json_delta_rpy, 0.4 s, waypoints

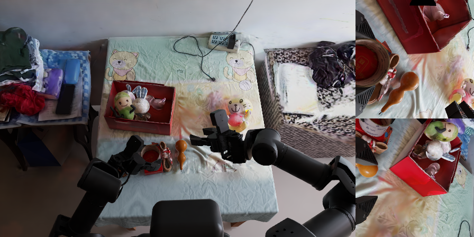R 466 -88 140, 48 45 -75, 48 -85 -21, 56. L 414 100 71, 45 -44 -78, -71 -71 0, 78. Camera -3 18 1280, 43 -2 -90, -4 -100 1

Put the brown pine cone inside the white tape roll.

{"right": {"position": {"x": -0.1, "y": 0.0, "z": -0.1}, "rotation": {"roll": 0.0, "pitch": -0.1, "yaw": 0.0}}, "left": {"position": {"x": -6.7, "y": 7.3, "z": 15.2}, "grip": 0.89}}
